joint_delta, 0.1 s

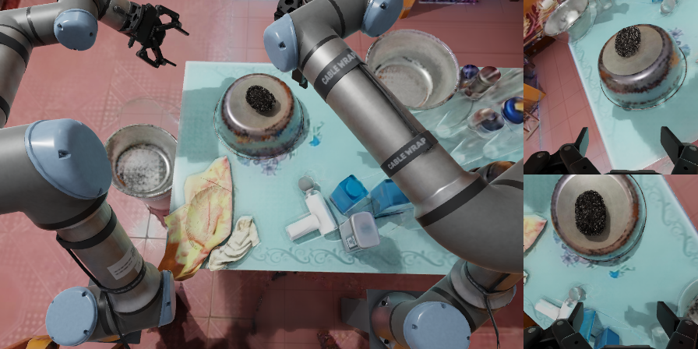R joints -54 -112 -68 -97 91 -17, 572 -120 280, -12 -7 -99, 80 -60 -5, 87. L joints -76 -118 -81 -82 49 -221, 688 234 206, 3 -67 -74, -84 38 -38, 87. Camera 74 -10 993, 31 1 -95, 4 -100 0

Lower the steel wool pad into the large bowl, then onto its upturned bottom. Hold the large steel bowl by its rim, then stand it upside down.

done
